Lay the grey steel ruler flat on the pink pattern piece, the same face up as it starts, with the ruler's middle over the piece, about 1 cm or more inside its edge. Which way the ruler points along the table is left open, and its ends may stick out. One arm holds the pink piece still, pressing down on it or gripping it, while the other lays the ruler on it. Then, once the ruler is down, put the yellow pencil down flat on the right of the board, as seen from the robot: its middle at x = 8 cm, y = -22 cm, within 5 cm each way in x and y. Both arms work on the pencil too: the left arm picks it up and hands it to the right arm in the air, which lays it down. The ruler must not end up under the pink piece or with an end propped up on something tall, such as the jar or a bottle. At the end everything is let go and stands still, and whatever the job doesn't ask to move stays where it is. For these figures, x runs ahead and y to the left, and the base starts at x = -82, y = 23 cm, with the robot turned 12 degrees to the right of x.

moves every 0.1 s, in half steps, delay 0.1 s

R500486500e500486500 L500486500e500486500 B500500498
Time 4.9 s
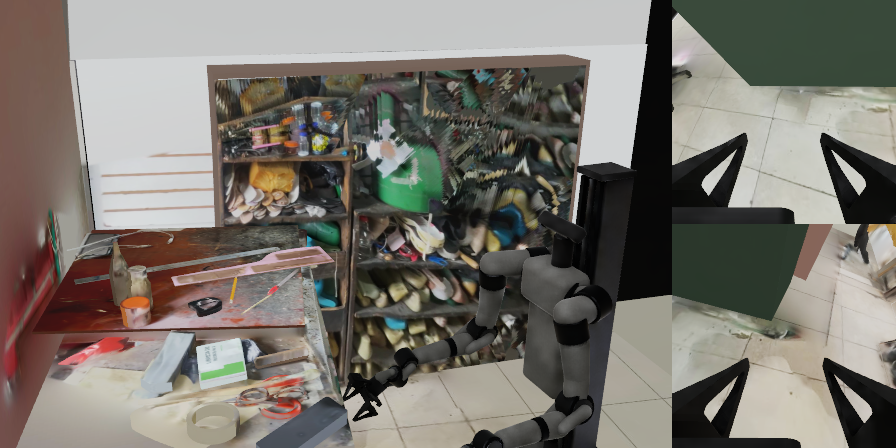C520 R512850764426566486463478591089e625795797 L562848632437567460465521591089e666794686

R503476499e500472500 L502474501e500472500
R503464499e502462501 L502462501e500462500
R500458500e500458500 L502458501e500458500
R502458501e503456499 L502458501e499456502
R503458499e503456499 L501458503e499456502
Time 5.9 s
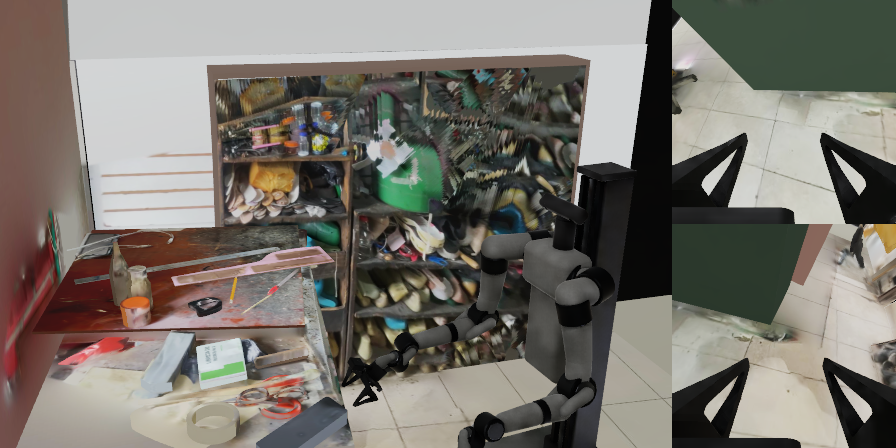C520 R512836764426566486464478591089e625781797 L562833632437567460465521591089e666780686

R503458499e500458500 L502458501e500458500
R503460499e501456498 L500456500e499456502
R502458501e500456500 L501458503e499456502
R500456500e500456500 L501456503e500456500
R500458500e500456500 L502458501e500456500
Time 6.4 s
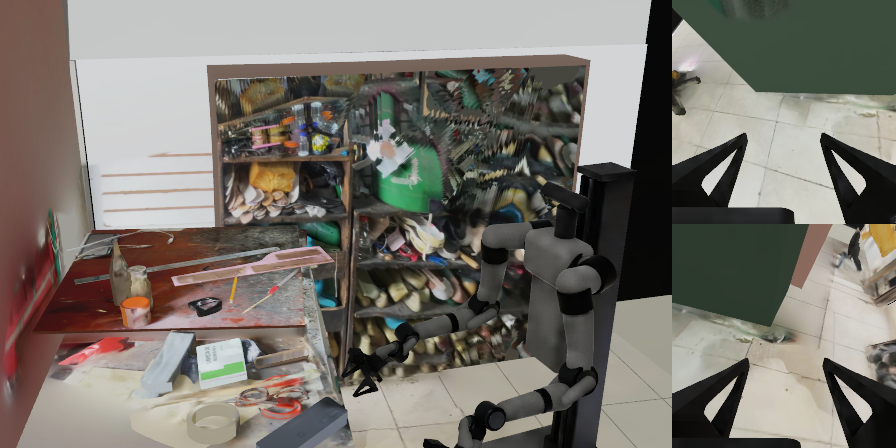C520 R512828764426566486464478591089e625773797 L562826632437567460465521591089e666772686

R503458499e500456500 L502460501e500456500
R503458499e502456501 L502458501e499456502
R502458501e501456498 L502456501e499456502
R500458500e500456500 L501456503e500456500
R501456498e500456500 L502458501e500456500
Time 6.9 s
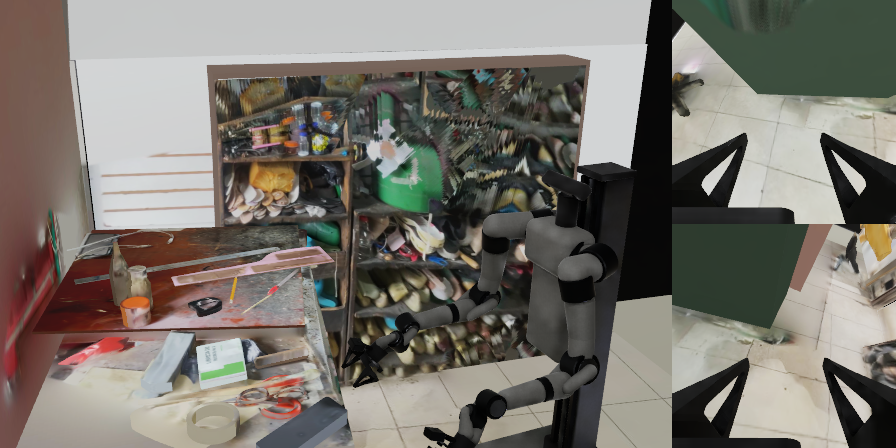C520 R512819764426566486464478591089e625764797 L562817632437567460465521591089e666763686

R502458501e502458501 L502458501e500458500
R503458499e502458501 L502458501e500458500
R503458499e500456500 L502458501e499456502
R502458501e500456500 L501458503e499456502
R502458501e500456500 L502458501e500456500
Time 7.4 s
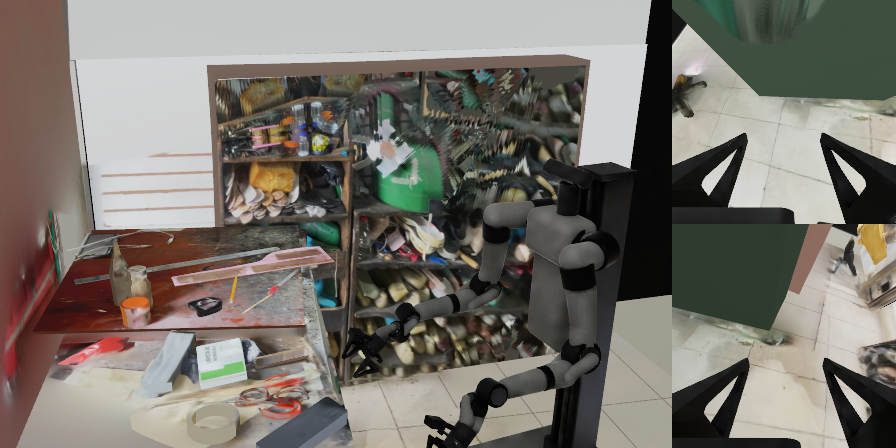C520 R512810764426566486464478591089e625754797 L562807632437567460465521591089e666754686

R501458498e500456500 L502458501e500456500
R500458500e500456500 L502458501e500456500
R502458501e501456498 L502458501e500456500
R503458499e503458499 L502458501e499456502
R501456498e500456500 L499456502e499458502
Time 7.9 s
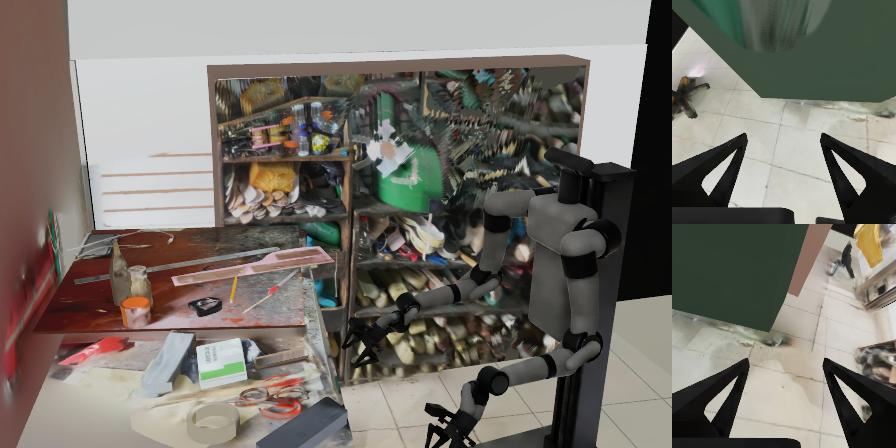C520 R512802764426566486464478591089e625746797 L562799632437567460465521591089e666746686

R500458500e500456500 L501458503e500458500
R502458501e500456500 L502458501e500456500
R503458499e502456501 L502458501e500456500
R501456498e500456500 L502456501e500456500
R500456500e500456500 L502456501e500458500
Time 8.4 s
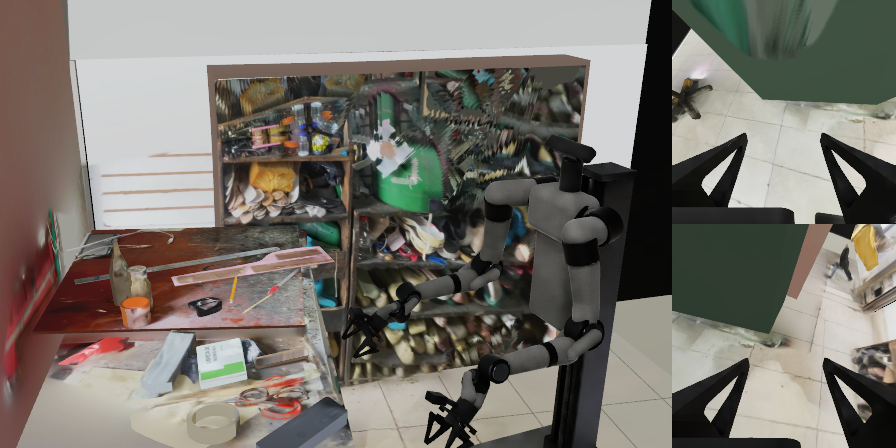C520 R512792764426566486464478591089e625737797 L562790632437567460465521591089e666736686

R502458501e502458501 L501458503e499458502
R503460499e503458499 L501458503e499456502
R503458499e501456498 L500458500e500456500
R500456500e500456500 L500458500e500456500
R502458501e500456500 L502456501e500456500
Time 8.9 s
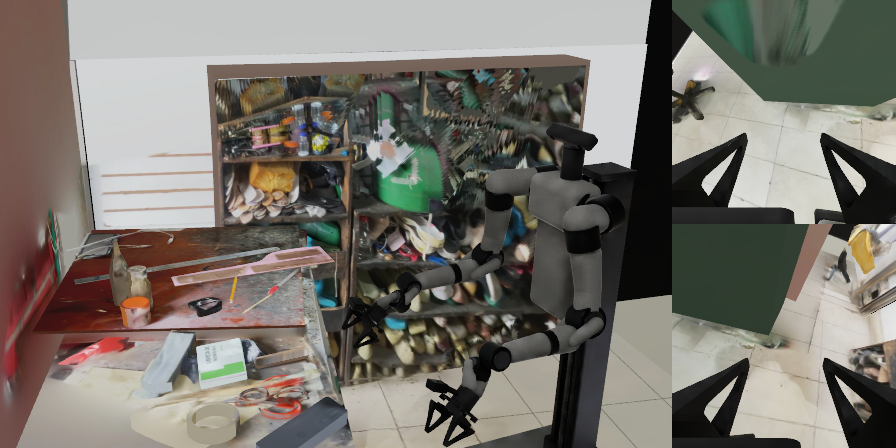C520 R512783764426566486464478591089e625728797 L562781632437567460465521591089e666727686

R502458501e500456500 L502456501e500456500
R502458501e500456500 L502456501e500456500
R500458500e500456500 L502458501e499456502
R501458498e500456500 L501460503e499456502
R500456500e500456500 L500458500e500456500
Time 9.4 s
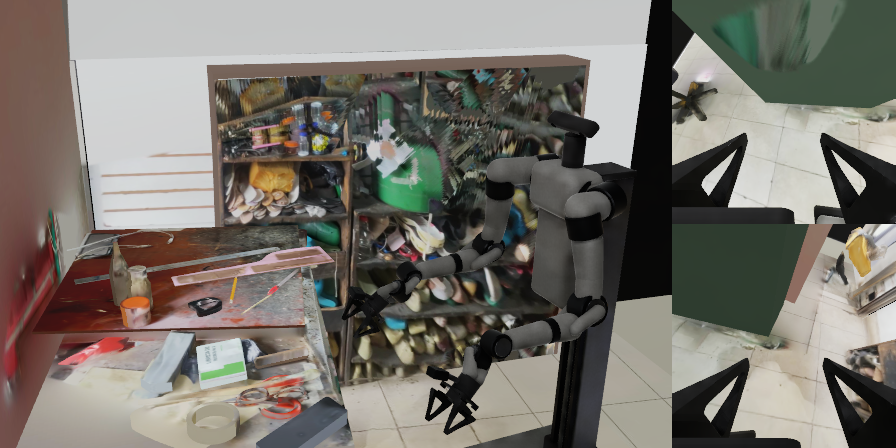C520 R512775764426566486464478591089e625719797 L562772632437567460465521591089e666719686

R502458501e502458501 L500456500e500456500
R502458501e502458501 L502456501e500456500
R502458501e500456500 L500456500e500456500
R500456500e500456500 L502458501e500456500
R500456500e500456500 L502458501e499456502
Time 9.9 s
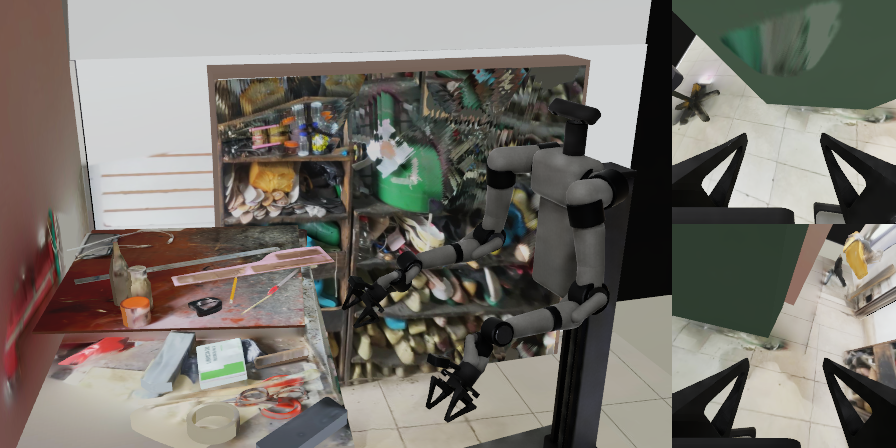C520 R512766764426566486464478591089e625711797 L562764632437567460465521591089e666710686

R501456498e500456500 L499458502e499456502
R501456498e500456500 L500456500e500456500
R500456500e500456500 L500456500e500456500
R502458501e502456501 L502456501e500456500
R502462501e503460499 L500460500e500460500
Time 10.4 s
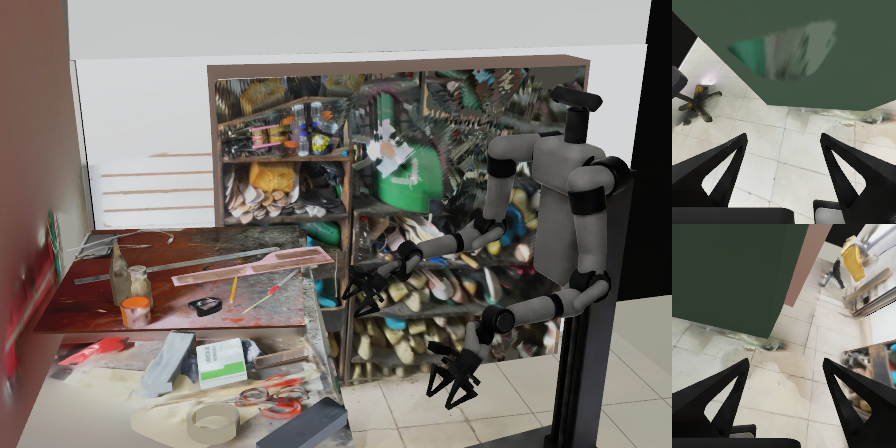C520 R512757764426566486464478591089e625702797 L562755632437567460465521591089e666702686

R503476499e501474498 L502476501e500474500
R501488498e500488500 L502488501e500488500
Re500496500 Le500496500
Re500498500 Le499498502
Re500498500 Le499498502
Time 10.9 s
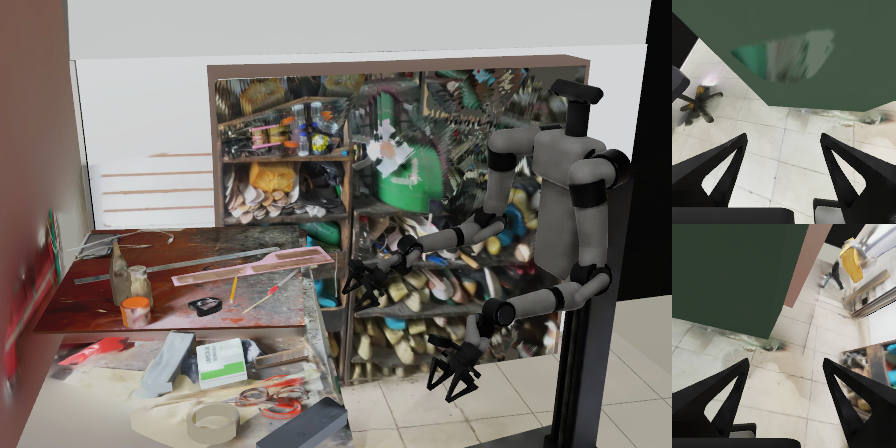C520 R512753764426566486464478591089e625698798 L562751632437567460465521591089e667697685

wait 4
R504482501500496500500 L505482504501504498500
R506464502501492498500 L510466508503508499500
R515426501500482496500 L521428512503518497500
R523400500497474490500 L533406519507526494500
R526380506499470491500 L540384518505530493500
R525376514501470492500 L543380516505530493500
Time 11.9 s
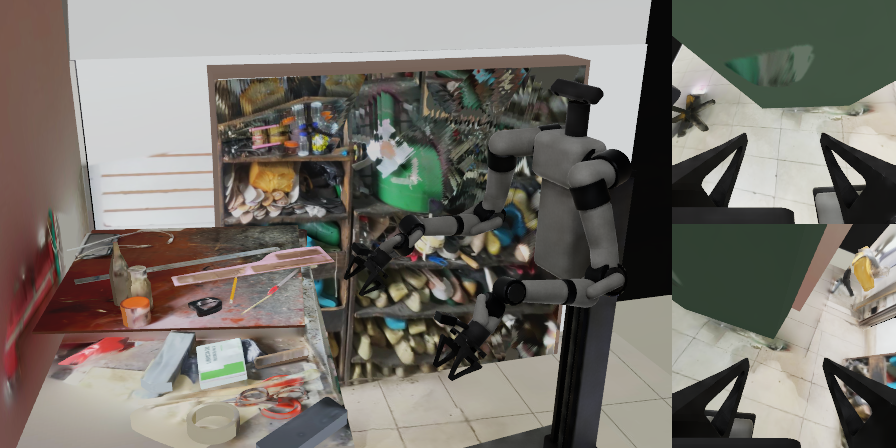C520 R516737763432569475451482585089e625695807 L566734637433569472479518596089e675695679

R524370516500470494500 L542378520505530493500
R522366510500470494500 L543382523505530493500
R522366509501468492500 L542378525505532493500
R522366509501468492500 L540378524505532493500
R522364509500470494500 L538376523505532493500
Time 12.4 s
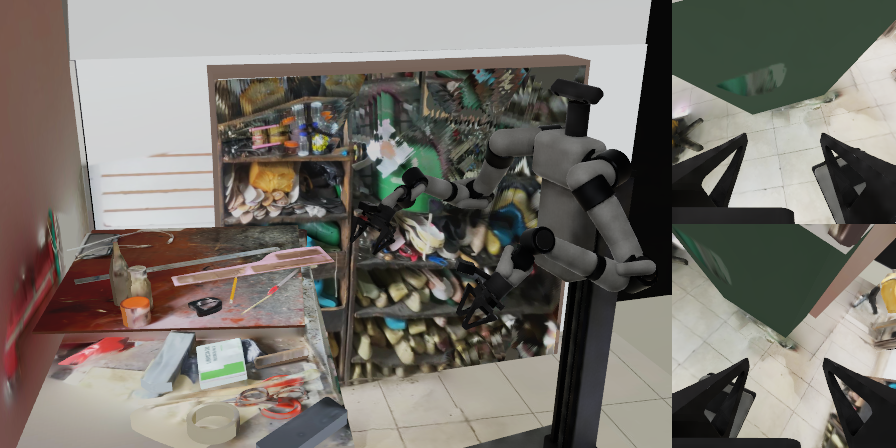C520 R523705765447573457428488569089e619682825 L576703642432573495506512599089e686683664

R525364507500470494500 L538372525505532493500
R527366508501470492500 L538372525505532493500
R525364507501470492500 L538374525505532493500e518394447
R525364507500470494500 L538374525505532493500e520386454
R524364509500470494500e485370539 L538374525503532493500
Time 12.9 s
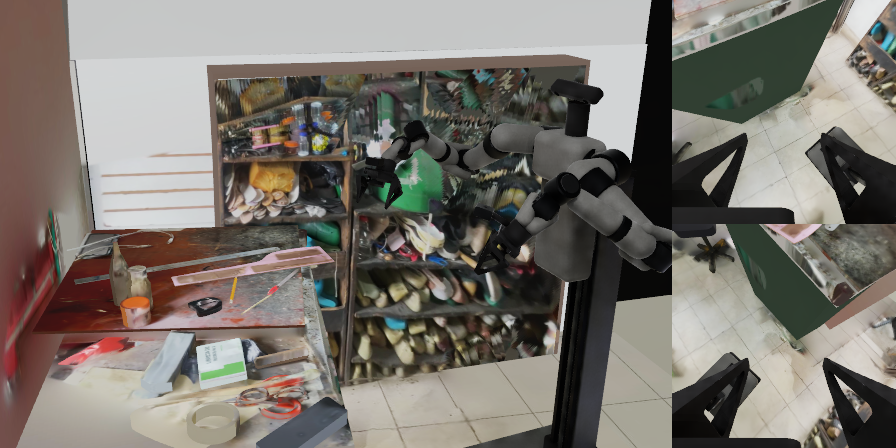C520 R530672766466575444412494546089e610659836 L586671649437575519534505594089e690663650

R522370510500472494500e492370531 L535378522502530494500
R521372512502474494500 L532384523504528495500
R514404508501480496500 L522416515503520497500
R509436505501488498500 L514444509501514498500
R511480500500494496500 L508476507501508498500e509468499
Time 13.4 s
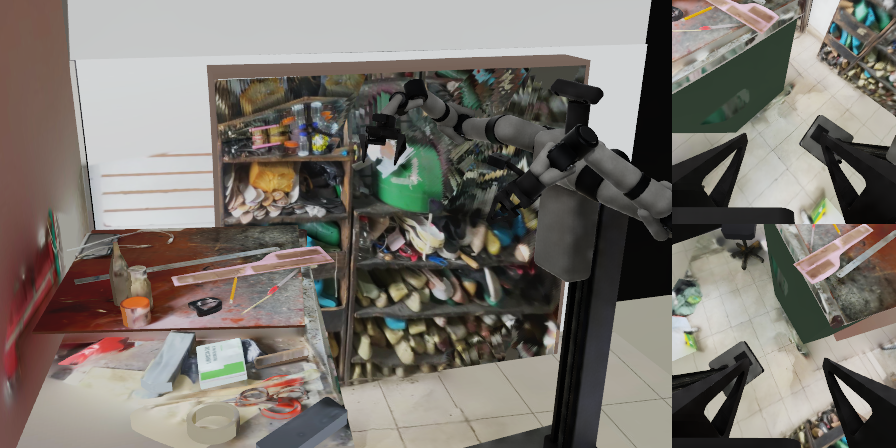C520 R534643768481576438404498526089e608634842 L593644654446576535554500584089e692642645

R506496500 L503490503e508480501
R504500500
R504500500 L498504499
hold
R504498500
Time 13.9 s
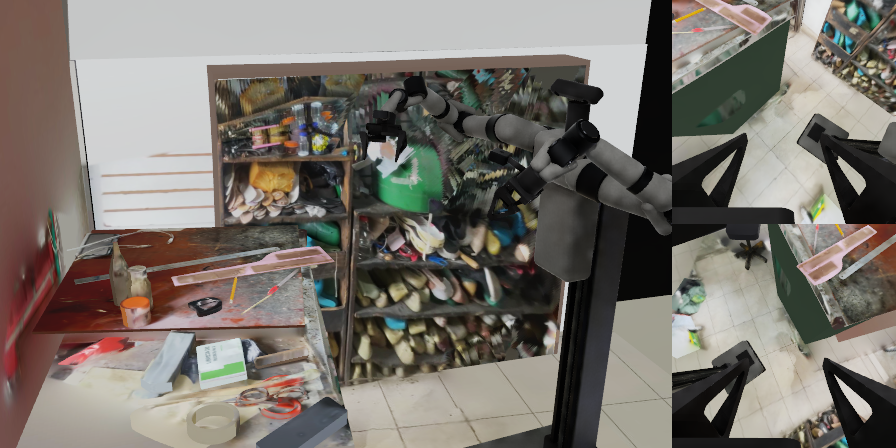C520 R535642768483576437403499525089e608632842 L594643655448577537556499583089e693639645

L500496500
hold
hold
hold
B504503498
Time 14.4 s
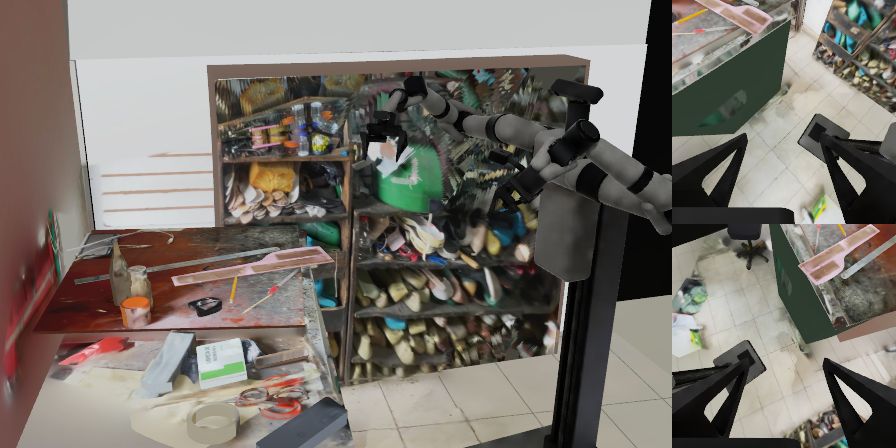C520 R535642768484576437403499524089e608631842 L594642654447577536556500583089e693639644

B507507496
B511510495
B513512494
B514513494
B514513494
B514513494
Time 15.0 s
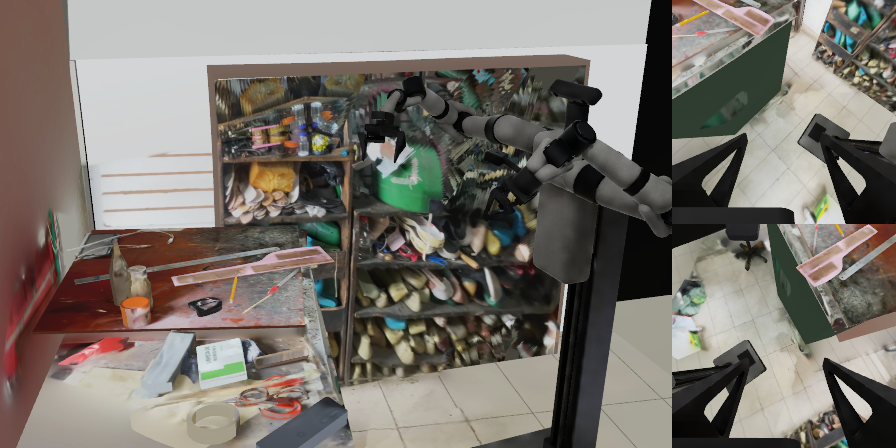C520 R533642766483576438403500526089e608631839 L591642652448577537557499582089e690639641

B514513494
B514513494
B515513494
B515513493
B515513493
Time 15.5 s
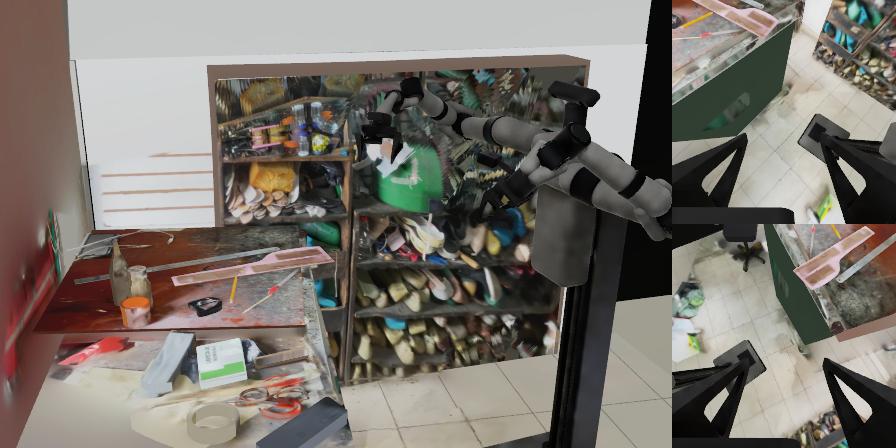C520 R531642763482576438404500527089e606631834 L586642647448577538559500581089e685639635

B514513494
B514513494
B514513494
B514513494
B514513494
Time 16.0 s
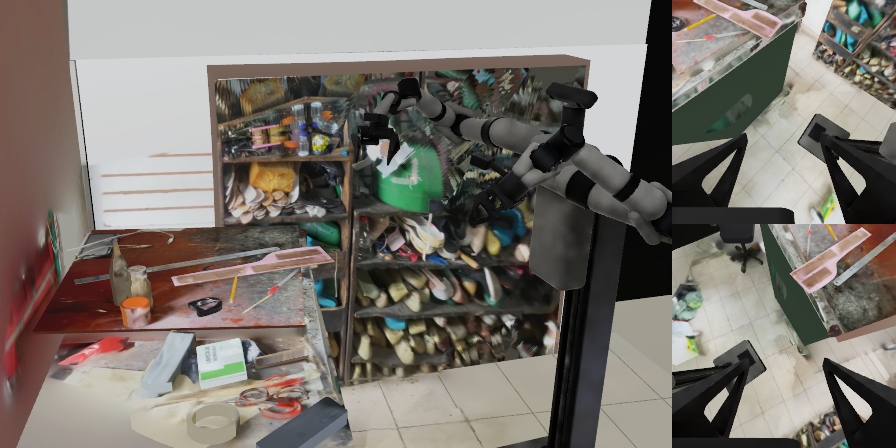C520 R528642759481576438404500529089e604631830 L581642643449577539560500580089e680639629

B514513493
B514513494
B514513494
B515513493
B515513494
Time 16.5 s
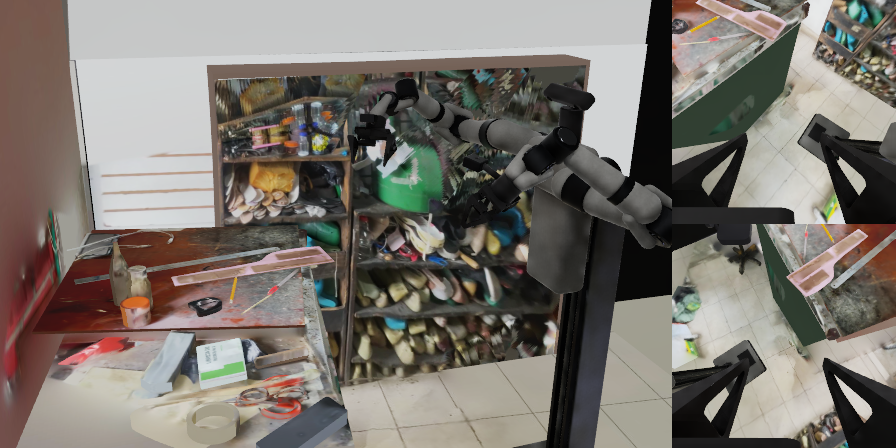C520 R525642756480576439405500530089e603631825 L577642639449577540561500579089e675639623

B515513494
B514513493
B514513493
B514513494
B514513494
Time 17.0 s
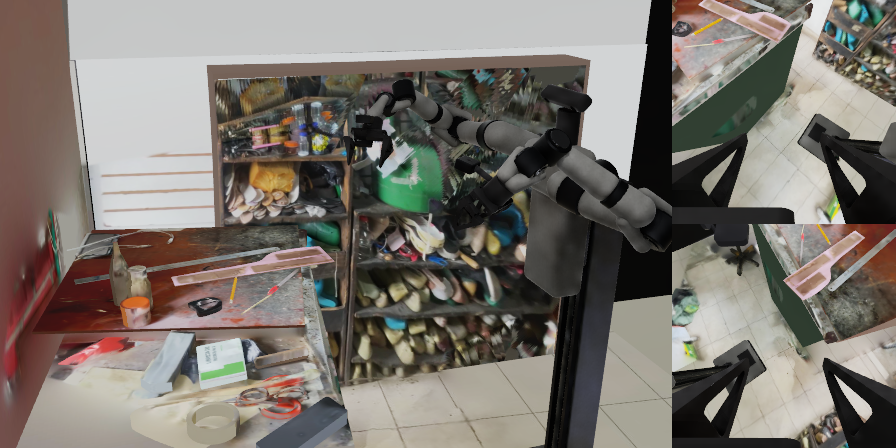C520 R522642753479576439405500532089e601631821 L572642635450577541563500578089e670639618

B514513494
B514513494
B514513494
B514513494
B514513493
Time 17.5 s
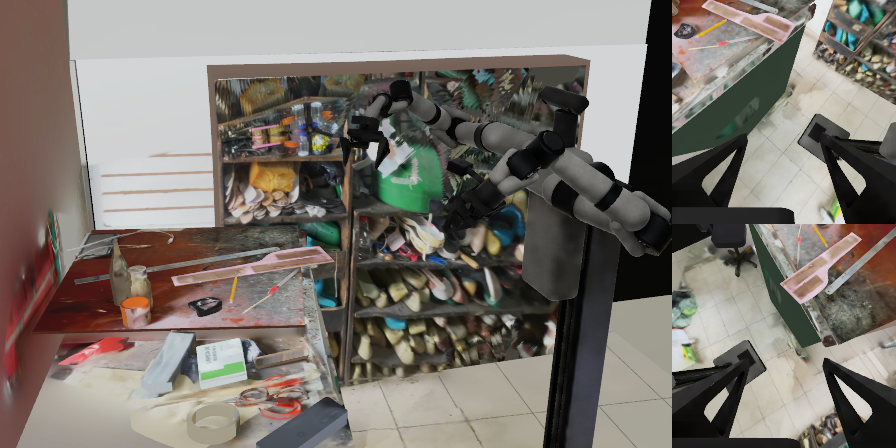C520 R519642750478576439406500534089e599631817 L567642632451577541564500577089e665639612

B515513493
B515513494
B515513494
B514513494
B514513494
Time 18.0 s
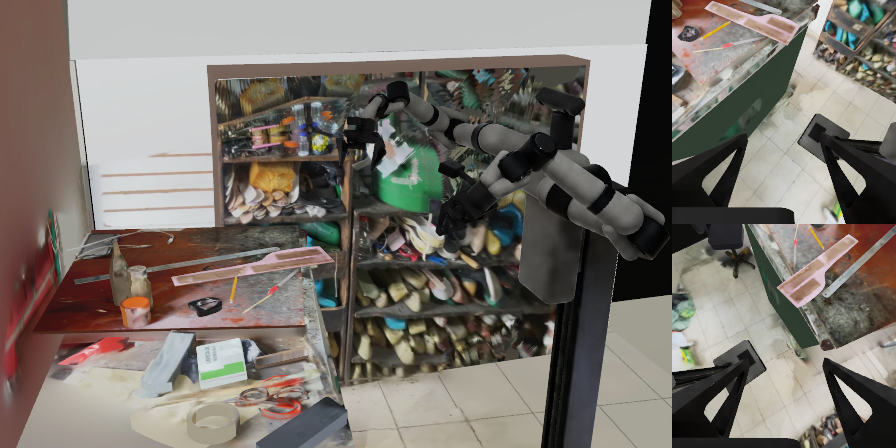C520 R516642747477576440406500535089e597631812 L562642628452577542565500576089e659639607

B514513494
B514513493
B514513493
B514513494
B514513494
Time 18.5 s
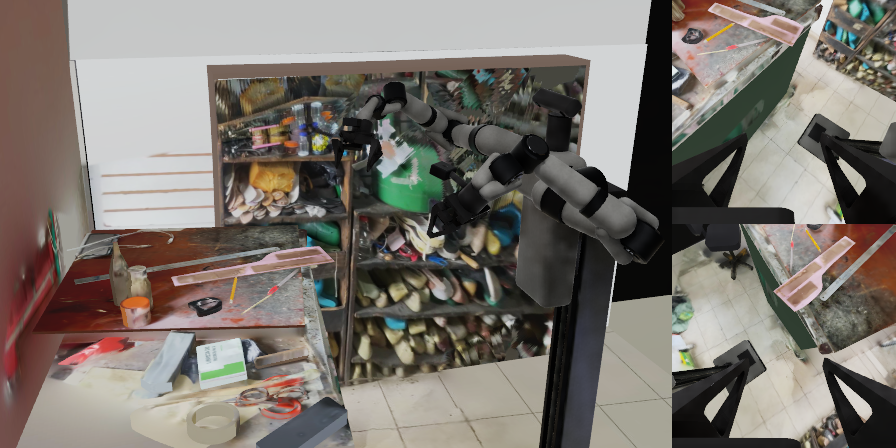C520 R514642745476576440407500537089e596631809 L557642625452577543566500575089e655639602

B514513494
B514514494
B514514494
B514514493
B515513494
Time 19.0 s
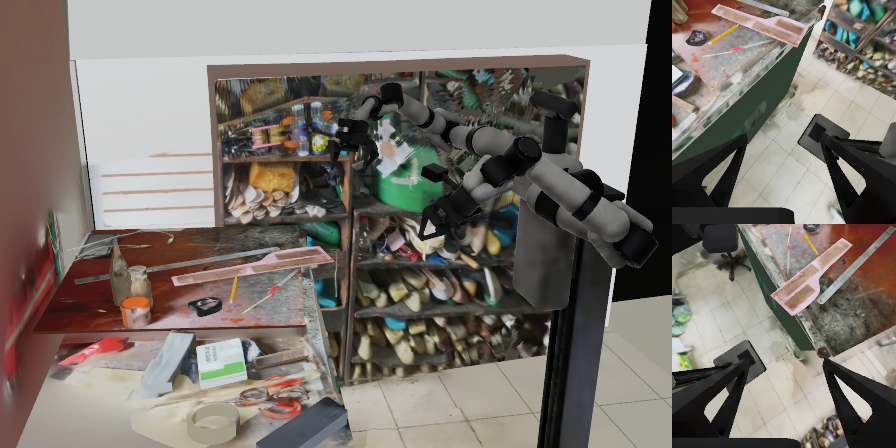C520 R510642741475576440408500538089e593631804 L552642620453577544568500574089e649639596

B515513494
B515513493
B514513494
B514513494
B514513494
